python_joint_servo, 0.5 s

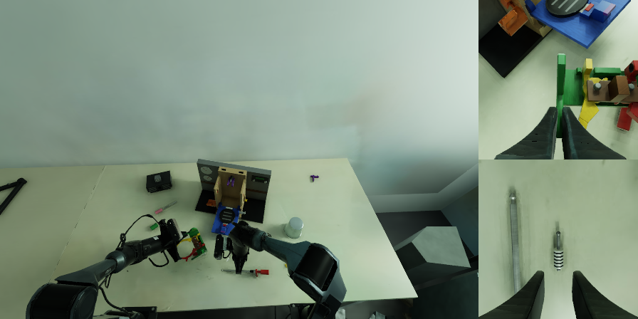R joints 50 104 -61 0 52 -34, 209 -61 62, 0 0 -100, 99 -11 0, 24. L joints -6 87 -24 80 -29 -28, 283 166 89, 50 -52 -69, -84 -47 -26, 6. Camera -54 -41 936, 66 -3 -75, -3 -100 1
right.servo_j([0.870, 1.819, -1.068, 0.008, 0.916, -0.600])
right.gripper.move(0.024)
left.servo_j([-0.096, 1.518, -0.419, 1.397, -0.498, -0.488])
left.gripper.move(0.006)

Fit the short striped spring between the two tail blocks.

right.servo_j([0.870, 1.912, -1.005, 0.008, 0.762, -0.609])
right.gripper.move(0.025)
left.gripper.move(0.000)
